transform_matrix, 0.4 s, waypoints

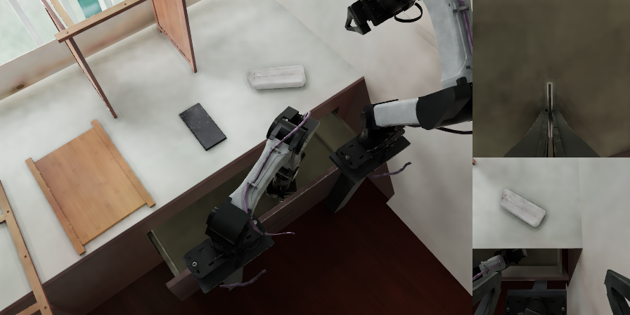R 188 -289 318, 46 -2 -89, 0 -100 2, 90. L 121 -63 -341, 0 -2 -100, -51 -86 1, 3. Camera -205 355 1013, 35 -25 -90, -58 -81 0
right matrix: 0.890 0.002 0.457 0.188 0.010 -1.000 -0.015 -0.289 0.457 0.018 -0.889 0.318; gripper: 0.090
left matrix: 0.863 -0.506 0.003 0.121 -0.506 -0.862 -0.017 -0.063 0.011 0.013 -1.000 -0.341; gripper: 0.003

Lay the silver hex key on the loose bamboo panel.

right matrix: 0.889 0.002 0.457 0.188 0.010 -1.000 -0.015 -0.289 0.457 0.018 -0.889 0.318
left matrix: 0.863 -0.506 0.011 0.122 -0.506 -0.863 -0.003 -0.058 0.011 -0.004 -1.000 -0.310; gripper: 0.000
